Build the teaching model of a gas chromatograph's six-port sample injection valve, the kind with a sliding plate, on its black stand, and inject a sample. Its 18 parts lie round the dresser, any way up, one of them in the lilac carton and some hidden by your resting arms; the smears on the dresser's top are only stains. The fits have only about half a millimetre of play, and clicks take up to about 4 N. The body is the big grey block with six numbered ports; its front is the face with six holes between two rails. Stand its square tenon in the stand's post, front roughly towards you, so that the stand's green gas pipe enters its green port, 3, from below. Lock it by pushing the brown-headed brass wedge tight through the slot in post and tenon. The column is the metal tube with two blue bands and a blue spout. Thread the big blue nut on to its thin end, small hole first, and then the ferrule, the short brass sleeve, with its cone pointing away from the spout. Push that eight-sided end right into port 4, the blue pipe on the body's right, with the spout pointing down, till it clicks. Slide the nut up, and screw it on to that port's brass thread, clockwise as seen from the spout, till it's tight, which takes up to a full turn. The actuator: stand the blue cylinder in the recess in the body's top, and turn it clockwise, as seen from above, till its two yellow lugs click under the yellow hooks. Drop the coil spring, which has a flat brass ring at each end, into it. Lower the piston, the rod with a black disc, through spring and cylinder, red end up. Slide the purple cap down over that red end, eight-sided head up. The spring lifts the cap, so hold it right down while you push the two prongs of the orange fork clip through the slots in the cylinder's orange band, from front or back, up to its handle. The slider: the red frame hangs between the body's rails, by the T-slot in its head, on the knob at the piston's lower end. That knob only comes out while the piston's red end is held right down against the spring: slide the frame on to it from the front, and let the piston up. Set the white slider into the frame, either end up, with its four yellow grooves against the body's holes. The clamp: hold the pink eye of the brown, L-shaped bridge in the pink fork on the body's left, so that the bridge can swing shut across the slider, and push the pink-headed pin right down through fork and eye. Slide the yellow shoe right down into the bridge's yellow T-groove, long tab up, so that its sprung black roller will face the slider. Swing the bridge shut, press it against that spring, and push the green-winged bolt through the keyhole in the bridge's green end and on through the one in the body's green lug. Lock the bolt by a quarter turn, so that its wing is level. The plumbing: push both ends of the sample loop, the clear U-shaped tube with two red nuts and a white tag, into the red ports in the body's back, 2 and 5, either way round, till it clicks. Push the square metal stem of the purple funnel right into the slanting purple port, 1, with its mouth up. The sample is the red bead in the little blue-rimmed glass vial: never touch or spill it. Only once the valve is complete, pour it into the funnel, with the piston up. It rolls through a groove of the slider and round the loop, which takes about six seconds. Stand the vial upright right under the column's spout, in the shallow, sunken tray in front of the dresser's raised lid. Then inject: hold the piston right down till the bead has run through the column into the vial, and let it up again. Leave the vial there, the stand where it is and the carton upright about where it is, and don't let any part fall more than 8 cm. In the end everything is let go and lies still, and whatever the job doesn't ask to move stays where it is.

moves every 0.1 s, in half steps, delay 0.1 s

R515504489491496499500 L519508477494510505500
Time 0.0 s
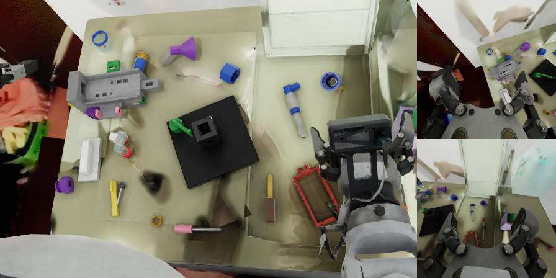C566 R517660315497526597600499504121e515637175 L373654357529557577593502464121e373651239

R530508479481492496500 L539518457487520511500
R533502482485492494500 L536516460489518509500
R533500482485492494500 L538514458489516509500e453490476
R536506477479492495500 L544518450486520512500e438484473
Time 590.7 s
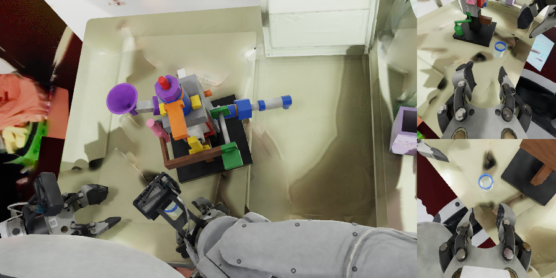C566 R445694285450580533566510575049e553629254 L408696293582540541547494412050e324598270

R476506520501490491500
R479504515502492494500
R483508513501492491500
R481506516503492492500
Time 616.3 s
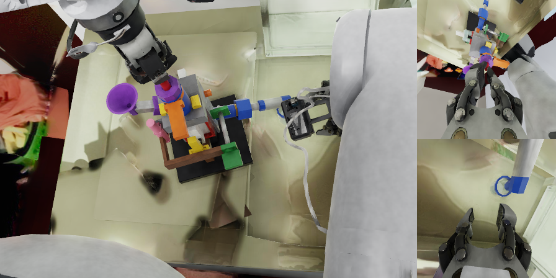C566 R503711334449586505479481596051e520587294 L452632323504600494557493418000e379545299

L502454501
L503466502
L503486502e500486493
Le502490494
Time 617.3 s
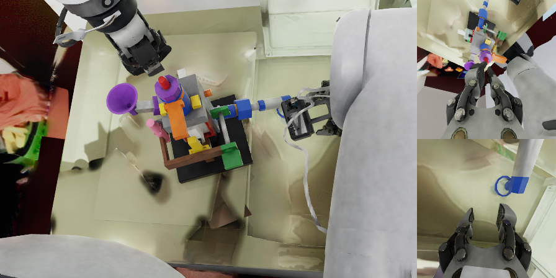C566 R503710333448586505478481596051e520586294 L452626322504600493557492418005e379541297

R542434500 L499424509501500498530
R542434500 L498424506501500498511
R524460500 L499454504
R509486501 L500484503e503488490
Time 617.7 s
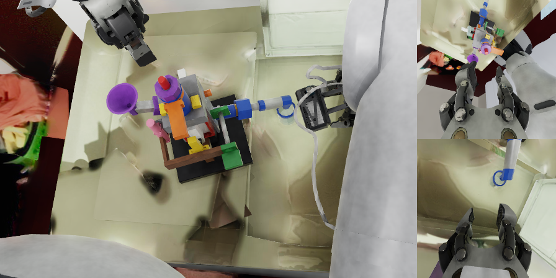C566 R510699333449586505478481596051e522577293 L452613323504600494557492418039e379537294

Le504492495
hold
hold
hold
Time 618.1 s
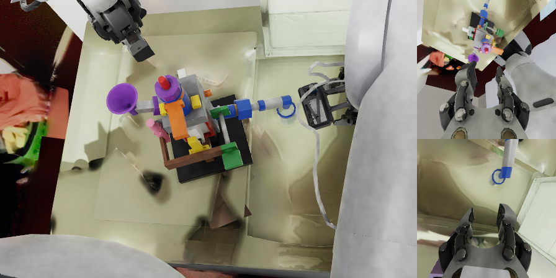C566 R510698333449586505479481596051e522576293 L452612324505600494557492418039e379536293

hold
hold
hold
hold
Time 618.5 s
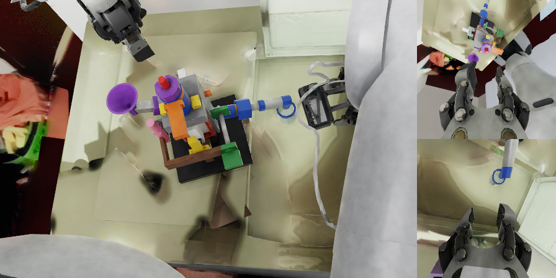C566 R510698333449586505479481596051e522576293 L452612324505600494557492418039e379536293

hold
hold
hold
hold
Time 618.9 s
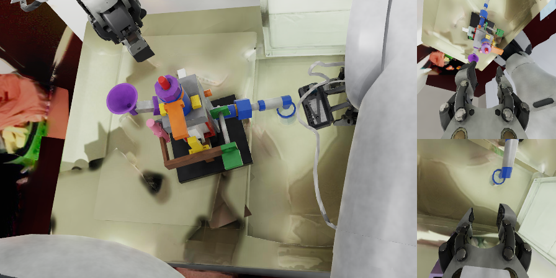C566 R510698333449586505479481596051e523576293 L452612324505600494557492418039e379536293

hold
hold
hold
hold
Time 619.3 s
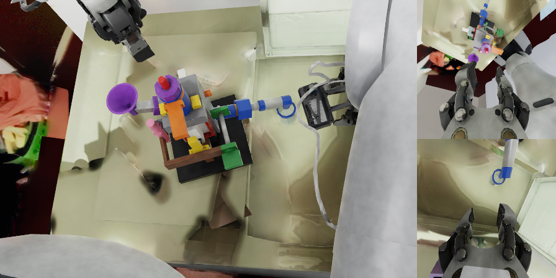C566 R510698333449586505479481596051e523576293 L452612324505600494557492418039e379536293

done
